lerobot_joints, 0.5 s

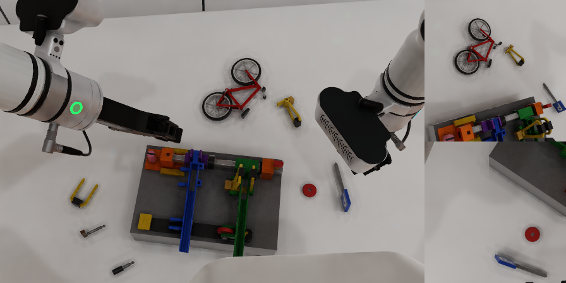R joints 70 69 -164 -78 99 57 295, 346 -204 105, 0 3 -100, 92 39 1, 32. L joints -60 -62 -37 -91 -115 46 -192, 358 64 211, 10 -57 -81, -43 -76 48, 14. Camera 87 33 753, 42 -4 -91, -10 -100 0
{"right_j1.pos": 69.9, "right_j2.pos": 69.4, "right_j3.pos": -163.8, "right_j4.pos": -78.4, "right_j5.pos": 99.4, "right_j6.pos": 57.1, "right_j7.pos": 294.6, "right_grip.pos": 52, "left_j1.pos": -59.6, "left_j2.pos": -61.8, "left_j3.pos": -37.3, "left_j4.pos": -90.5, "left_j5.pos": -115.1, "left_j6.pos": 45.7, "left_j7.pos": -192.0, "left_grip.pos": 22}

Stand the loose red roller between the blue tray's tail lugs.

{"right_j1.pos": 69.8, "right_j2.pos": 77.9, "right_j3.pos": -159.7, "right_j4.pos": -75.8, "right_j5.pos": 91.2, "right_j6.pos": 61.3, "right_j7.pos": 298.6, "right_grip.pos": 53, "left_j1.pos": -55.0, "left_j2.pos": -65.3, "left_j3.pos": -45.9, "left_j4.pos": -76.8, "left_j5.pos": -126.5, "left_j6.pos": 57.4, "left_j7.pos": -174.2, "left_grip.pos": 22}
